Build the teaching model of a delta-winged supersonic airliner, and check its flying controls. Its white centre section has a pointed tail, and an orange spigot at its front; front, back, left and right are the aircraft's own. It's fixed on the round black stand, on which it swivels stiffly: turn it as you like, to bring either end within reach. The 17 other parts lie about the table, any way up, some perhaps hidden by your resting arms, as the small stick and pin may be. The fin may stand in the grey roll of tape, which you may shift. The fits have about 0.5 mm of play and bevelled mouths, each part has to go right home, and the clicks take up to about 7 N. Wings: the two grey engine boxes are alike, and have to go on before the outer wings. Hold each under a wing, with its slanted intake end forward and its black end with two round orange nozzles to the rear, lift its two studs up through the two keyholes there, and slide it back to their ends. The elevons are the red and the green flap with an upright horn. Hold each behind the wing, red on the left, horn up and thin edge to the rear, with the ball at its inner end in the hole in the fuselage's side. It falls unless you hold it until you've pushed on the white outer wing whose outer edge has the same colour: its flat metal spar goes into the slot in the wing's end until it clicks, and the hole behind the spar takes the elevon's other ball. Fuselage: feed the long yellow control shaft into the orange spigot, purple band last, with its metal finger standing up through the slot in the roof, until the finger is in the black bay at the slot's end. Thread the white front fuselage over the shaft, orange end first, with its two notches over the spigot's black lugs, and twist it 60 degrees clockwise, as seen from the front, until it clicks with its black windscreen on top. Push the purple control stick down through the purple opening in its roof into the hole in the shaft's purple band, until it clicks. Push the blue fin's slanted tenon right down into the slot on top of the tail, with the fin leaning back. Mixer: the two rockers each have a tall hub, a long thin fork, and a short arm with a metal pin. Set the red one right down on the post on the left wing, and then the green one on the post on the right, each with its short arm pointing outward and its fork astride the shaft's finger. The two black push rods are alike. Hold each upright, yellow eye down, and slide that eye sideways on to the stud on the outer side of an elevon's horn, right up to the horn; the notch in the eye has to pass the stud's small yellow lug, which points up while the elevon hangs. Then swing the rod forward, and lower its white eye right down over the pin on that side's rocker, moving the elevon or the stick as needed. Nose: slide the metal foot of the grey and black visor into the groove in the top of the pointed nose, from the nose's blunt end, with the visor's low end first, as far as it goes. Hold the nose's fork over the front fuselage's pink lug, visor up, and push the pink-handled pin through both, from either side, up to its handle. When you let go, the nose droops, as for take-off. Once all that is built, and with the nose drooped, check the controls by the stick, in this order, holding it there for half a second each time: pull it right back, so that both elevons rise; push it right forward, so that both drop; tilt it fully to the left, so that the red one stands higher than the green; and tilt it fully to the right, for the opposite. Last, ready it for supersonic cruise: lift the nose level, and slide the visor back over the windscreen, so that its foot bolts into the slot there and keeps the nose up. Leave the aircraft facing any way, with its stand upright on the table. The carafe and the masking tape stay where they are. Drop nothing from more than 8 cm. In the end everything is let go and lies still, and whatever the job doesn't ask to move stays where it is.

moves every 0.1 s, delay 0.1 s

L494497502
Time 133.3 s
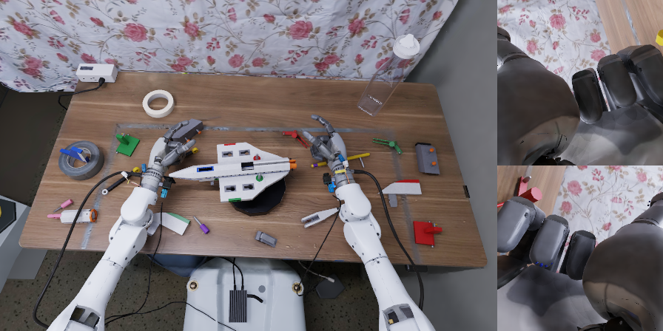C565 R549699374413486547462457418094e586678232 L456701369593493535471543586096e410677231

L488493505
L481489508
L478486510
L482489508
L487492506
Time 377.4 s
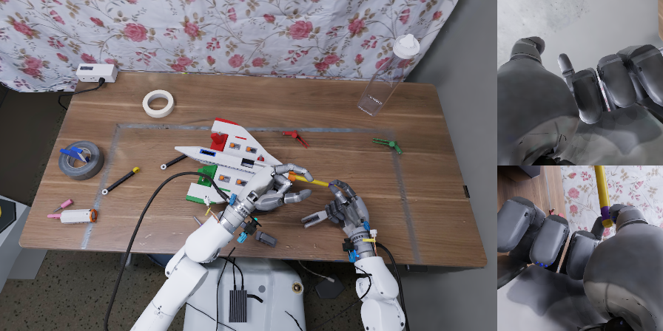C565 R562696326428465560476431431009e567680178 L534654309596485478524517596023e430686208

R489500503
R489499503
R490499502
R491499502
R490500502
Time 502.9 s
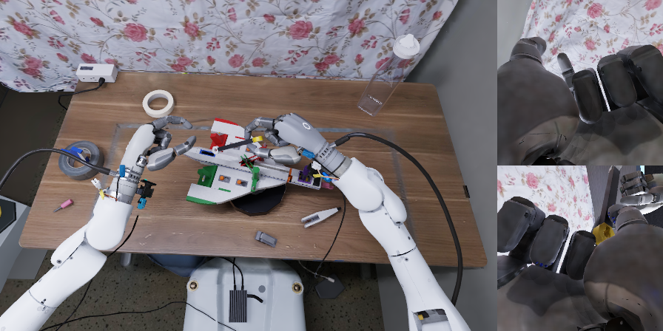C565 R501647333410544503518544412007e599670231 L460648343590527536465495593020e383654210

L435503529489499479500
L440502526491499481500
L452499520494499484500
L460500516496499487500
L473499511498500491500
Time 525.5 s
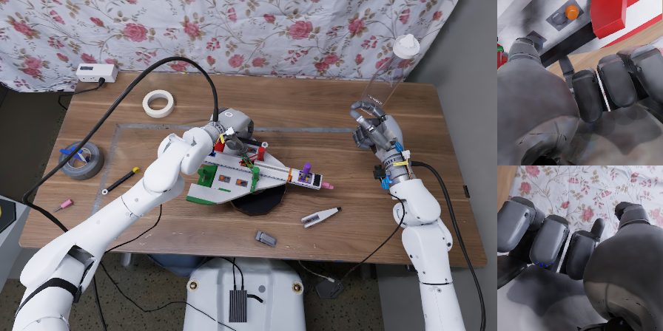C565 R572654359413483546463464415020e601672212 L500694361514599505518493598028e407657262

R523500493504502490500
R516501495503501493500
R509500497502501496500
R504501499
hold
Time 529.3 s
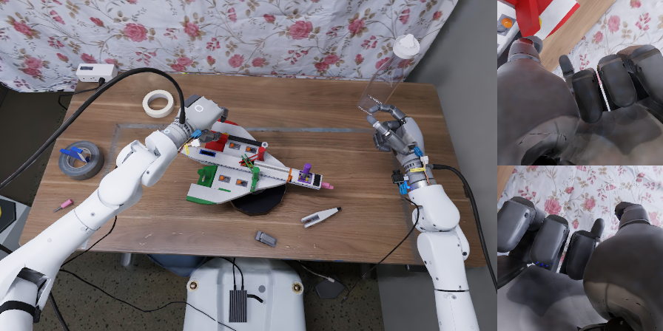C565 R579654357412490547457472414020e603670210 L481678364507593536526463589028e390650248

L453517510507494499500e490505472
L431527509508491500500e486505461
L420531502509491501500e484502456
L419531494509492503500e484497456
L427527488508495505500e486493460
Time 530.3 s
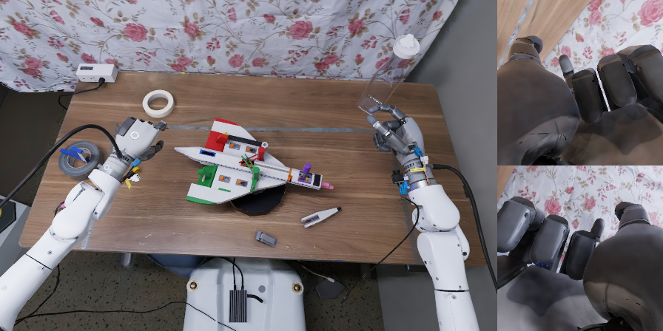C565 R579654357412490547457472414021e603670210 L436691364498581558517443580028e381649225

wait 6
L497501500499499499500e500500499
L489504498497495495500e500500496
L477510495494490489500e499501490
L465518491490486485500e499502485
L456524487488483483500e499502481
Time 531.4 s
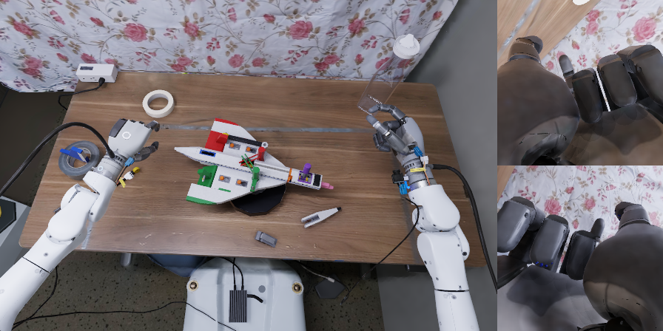C565 R579654357412490547457472414021e604670210 L428694363503585552500448585028e381649222

L448529482487480481500e499501478
L445534476486478480500e499499476
L444537470485478481500e498498476
L448537466485479482500e499497476
L453534466487481483500e499496478
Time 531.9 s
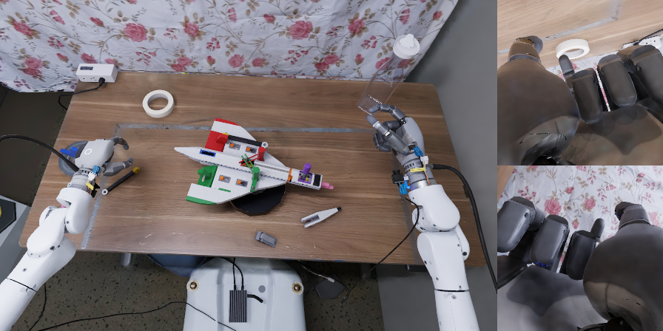C565 R579654357412490547457472414021e604670210 L402709352519592534454478586028e380648212

L462530468489483486500e499496481
L471523473491487490500e499496486
L483515482494493494500e499497491
L493507491497497497500e500499496
L498503496
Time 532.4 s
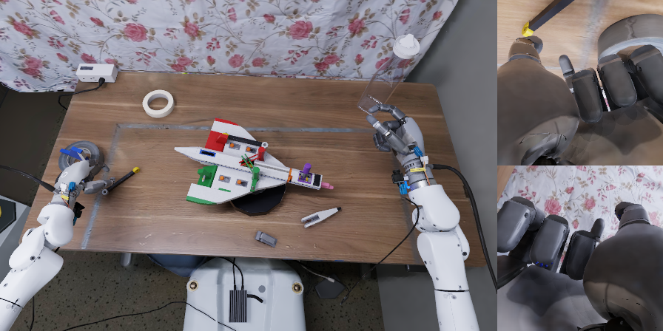C565 R579654357412490547457472414021e604670210 L389718342528592527437497577028e379647206

L500502498
L502501499
L502501499
L502501499
hold
hold
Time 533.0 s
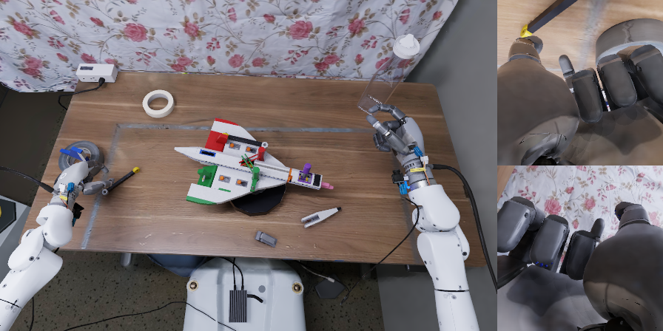C565 R579654357412490547457472414021e604670210 L389718342529592526436498577028e380648206

hold
L502509501
L503516502
L502517502
L502513503
L500506503
L500502502
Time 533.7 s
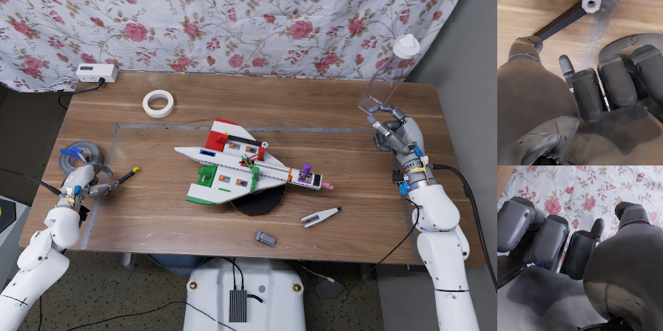C565 R579654357412490547457472414021e604670210 L391725342529592525436499577028e381650207

L499499502
L499499502
L499499502
L499499502
hold
hold
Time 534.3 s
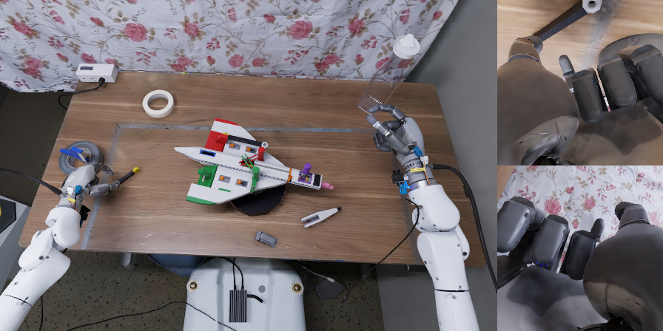C565 R579654357412490547457472414021e604670210 L390725343529592526436498577028e381651208

hold
L501507502
L502514504500500501500
L504520505
L506521506
L505517505
L504513504
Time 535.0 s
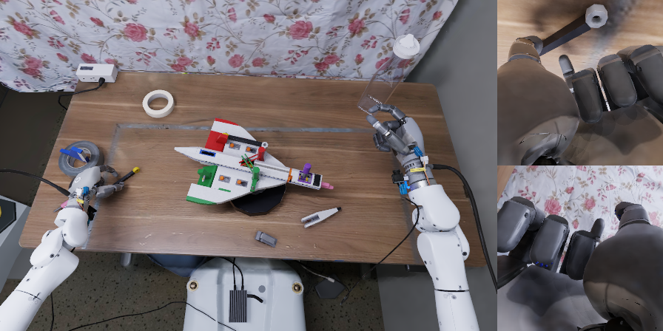C565 R579654357412490547457472414021e604670210 L392733345528593526436498577028e383655211

L502506503501499500491
L501502502500499500491
hold
hold
hold
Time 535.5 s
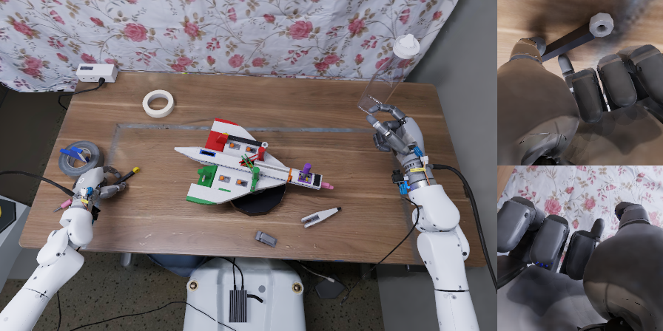C565 R579654357412490547457472414021e604670210 L392735346528592527435497576021e385657212

hold
L501500499500500500493
L500501499500500500493
L500501499500500500493
hold
hold
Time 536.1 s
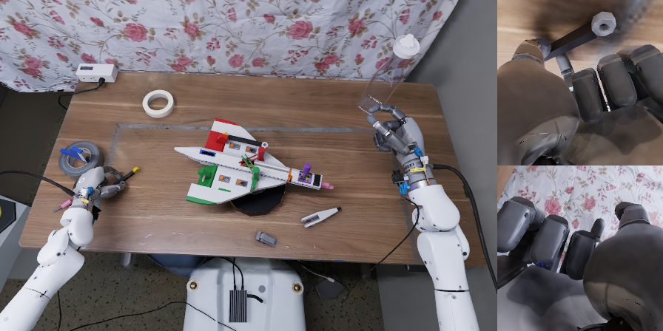C565 R579654357412490547457472414021e604670210 L393734346528592526436497576009e385657212

hold
L499501500500500500492
L499501500500500500492
hold
hold
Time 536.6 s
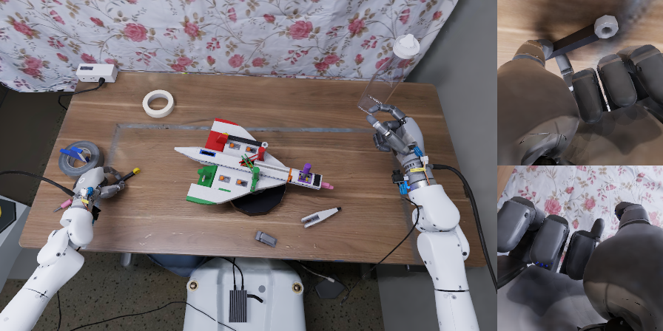C565 R579654357412490547457472414021e604670210 L393735346528592527436497577007e384657212

hold
L500497500
L500494500
L500484500
L501475501
L501472502
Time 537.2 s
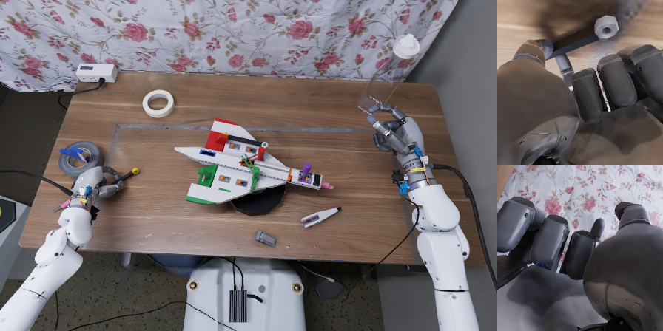C565 R579654357412490547457472414021e604670210 L392730345527593526435498576007e383655211

L502474501
L502484500
L502492500
L501498500
L501498500
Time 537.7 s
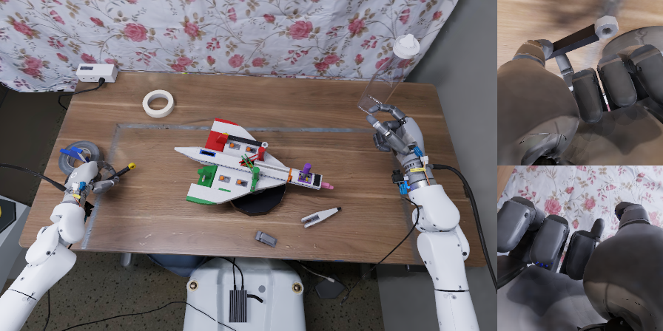C565 R579654357412490547457472414021e604670210 L392724345527593526435497576007e381652210

L501498501
L501498501
L502498501
L502498501
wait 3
R491498497502498498508 L506495502502501499496
R483496494503496495508 L513489504504502498496
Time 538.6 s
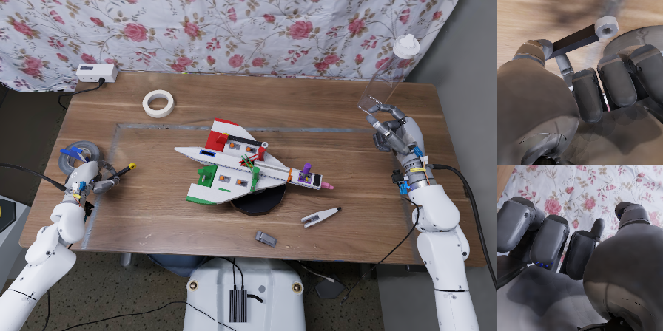C565 R579654357412490547457474414024e604669210 L393723346528592527436497577007e382652209

R468494489506491490500 L525481507508503495496
R458491485509489487500 L533476508510503493496
R446487481513486484500 L542469508513503491496
R438484477515484482500 L548463508515504490496
R435483475517482481500 L553460506515505489496
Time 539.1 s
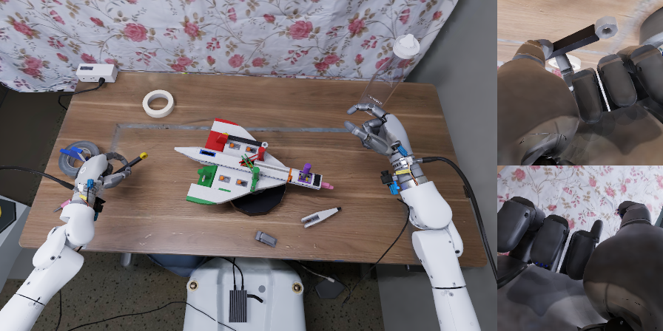C565 R557649349404508528471499404027e606668213 L410709350541581542440490579007e384656207

R435483474518482480500 L553459505514504489496
R436482474519482481500 L555460502513505490496
R437481473520482481500 L558461500511507491496
R443484475518484484500 L559462498509508494496
R448486478516486486500 L560462496508509496496
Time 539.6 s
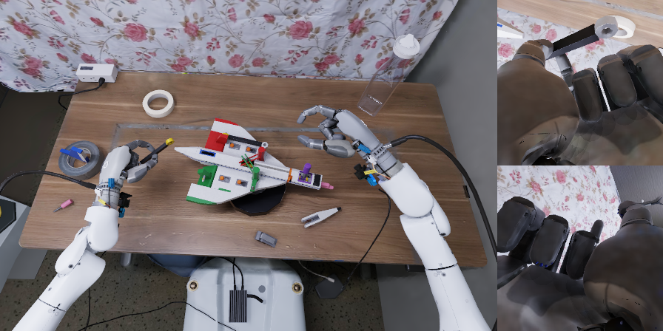C565 R527642337407536507506534406027e607665222 L437690350557564552445483582007e389662205

R457494485511490491500 L560463492508510497496
R464497489508494495500 L559463490507510498496
R475502495504497498500 L558463488507510499496
R482502497 L559461486508511499496
R491502500 L557462483509510499496
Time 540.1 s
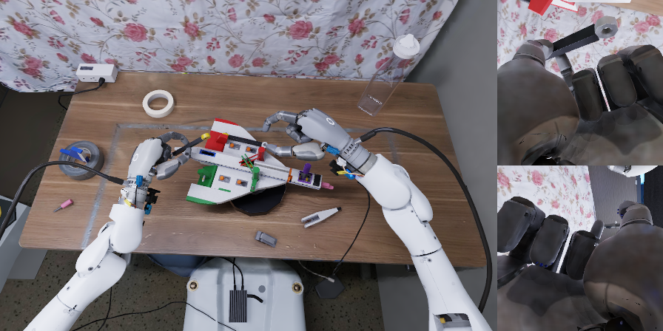C565 R511642333411545503519544412027e605665229 L466671345567556548460473587007e390664209

R496500500 L555463482509510499496
R498499500 L549467483509509498496
L543469484508508498496
L534475486506506498496
L528479488505505499496
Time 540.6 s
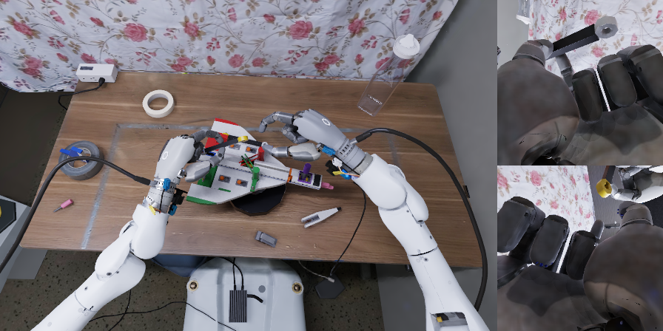C565 R511643332410544503519544412027e604665230 L488656336575548545471461588007e393667213

L519486492504503499496
L514490495503502499496
L507495498
L503497499
hold
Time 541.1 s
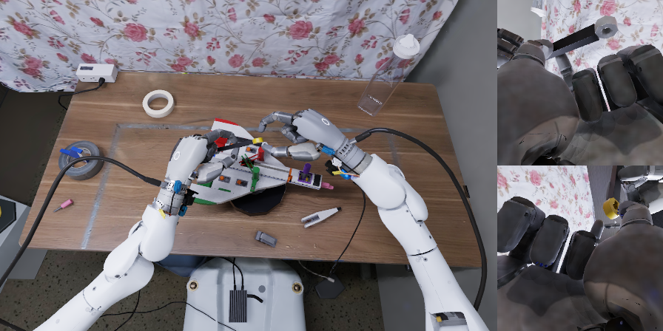C565 R510643332410544503519544412027e604666230 L493652334577545545474458587007e394668215

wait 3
R494504500
R488507500
R490506499
R491504499499500501500
R491504500
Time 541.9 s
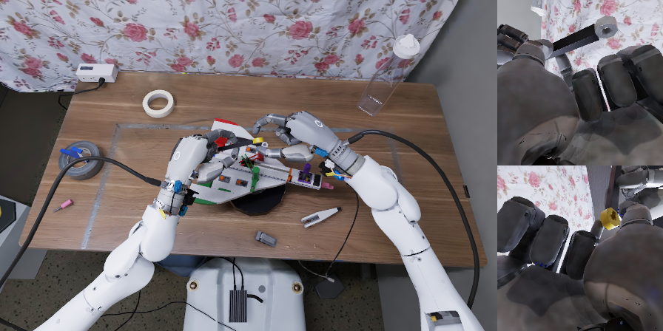C565 R507645333410544503519544412027e602667230 L493652334577545545474458587007e394668215

R490505499
R492504499
R494503500
R494503500
R493503500
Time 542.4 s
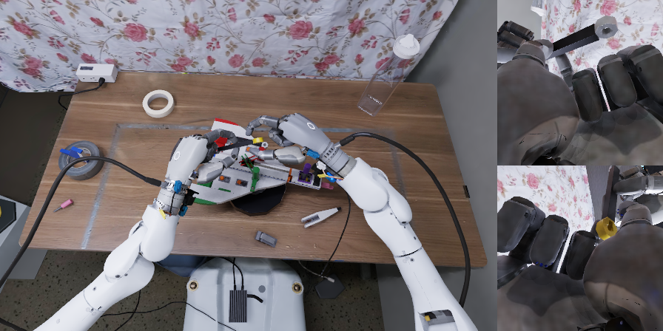C565 R503647333410544503519543412027e601668231 L493652334577545545474458587007e394668215

R494503500
R496502500500500500471
R499500500500500500471
R500500500500500500495
R500500500500500500495
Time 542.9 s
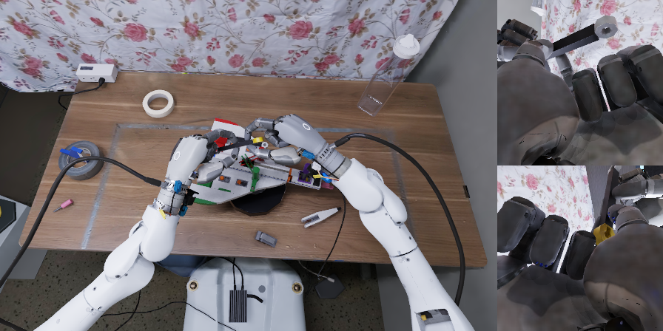C565 R501648333410544503518543412007e600669231 L493652334577545545474458587007e394668215

R500500500500500500495
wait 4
L500500500500500500519
L500500500500500500519
L500500500500500500512
hold
hold
hold
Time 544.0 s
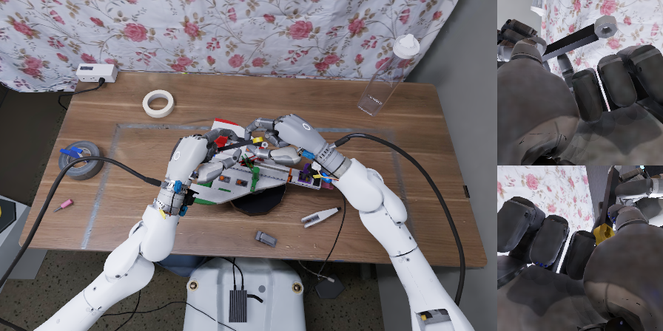C565 R501648333410544503518543412007e600669231 L493652334577545545474458587020e393667214

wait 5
L493496496
L486492491
L477489488499500500500
L471488488498500499500
L459494503494499493500
L451500518489499487500
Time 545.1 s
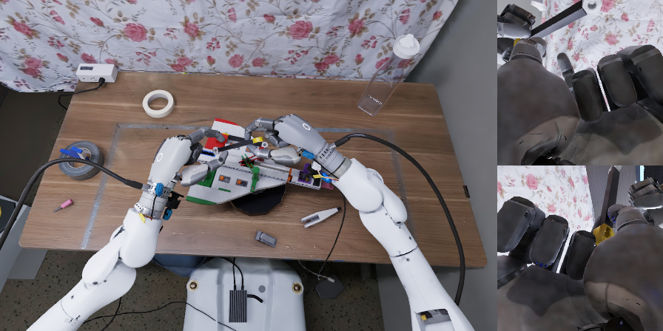C565 R501648333410544503518543412007e600669231 L483646330580542542473463589020e389663209

L438506531485498482500
L433505535485498480500
L430506536485498478500
L430504535486498477500
L436503531489498479500
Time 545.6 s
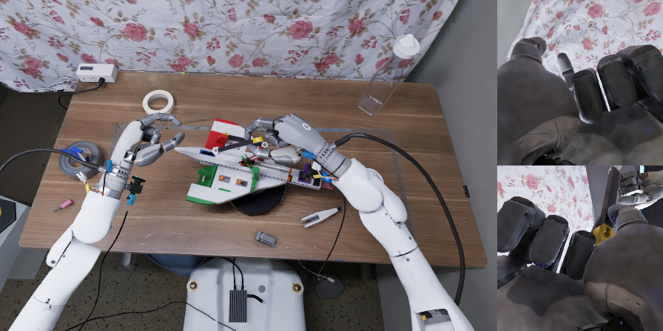C565 R501648333410544503518543412007e600669231 L453649346593520532467503594020e390664207

L442502527491498482500
L453502521493498485500
L460501518494498487500
L472502512496499491500
L480501508497499494500
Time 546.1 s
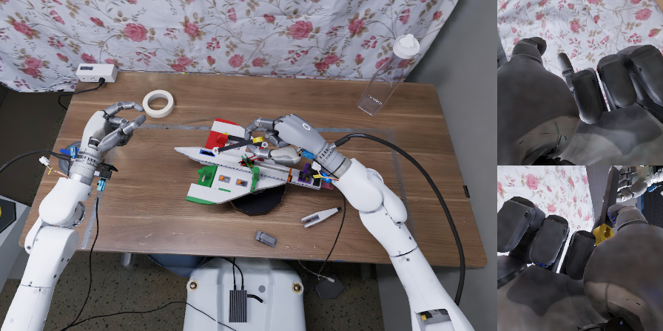C565 R501648333410544503518543412007e600669231 L432650355595500532468523592020e392666212

L490500504499500497500
L496500502
L498500501
hold
hold
